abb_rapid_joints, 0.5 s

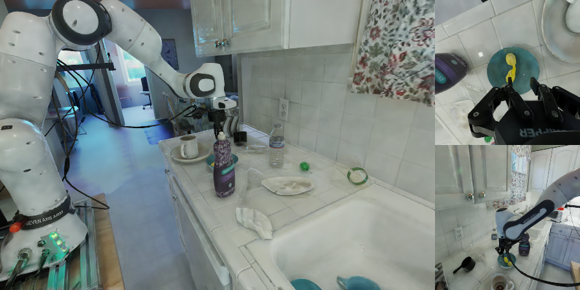R joints 13 25 -6 -107 -4 130 35, 622 59 103, -4 -10 -99, 42 90 -10, 44. Camera 187 -693 476, 45 80 -39, 85 -52 -8
MoveAbsJ [12.7,24.5,-6.3,-107.3,-3.5,129.9,34.9], vmax, fine, tool0;
g_MoveTo 43.8;

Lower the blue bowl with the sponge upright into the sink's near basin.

MoveAbsJ [24.4,45.0,-9.2,-73.8,-14.0,100.5,48.8], vmax, fine, tool0;
g_MoveTo 28.2;
